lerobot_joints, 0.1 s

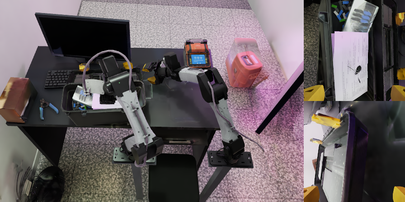R joints 33 137 98 4 -36 74, 459 191 87, 23 86 -45, -22 -40 -89, 65. L joints 30 54 86 -85 -12 -67, 145 351 332, 40 47 -78, 87 6 48, 59. Camera -464 132 1143, 57 2 -82, 4 -100 0
{"right_j1.pos": 33.1, "right_j2.pos": 137.3, "right_j3.pos": 98.4, "right_j4.pos": 4.4, "right_j5.pos": -36.0, "right_j6.pos": 73.9, "right_grip.pos": 70, "left_j1.pos": 29.9, "left_j2.pos": 54.3, "left_j3.pos": 85.5, "left_j4.pos": -84.6, "left_j5.pos": -11.7, "left_j6.pos": -66.6, "left_grip.pos": 63}

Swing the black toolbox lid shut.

{"right_j1.pos": 33.2, "right_j2.pos": 137.7, "right_j3.pos": 98.9, "right_j4.pos": 4.3, "right_j5.pos": -36.0, "right_j6.pos": 74.1, "right_grip.pos": 70, "left_j1.pos": 29.9, "left_j2.pos": 54.3, "left_j3.pos": 85.6, "left_j4.pos": -84.6, "left_j5.pos": -11.7, "left_j6.pos": -66.6, "left_grip.pos": 64}
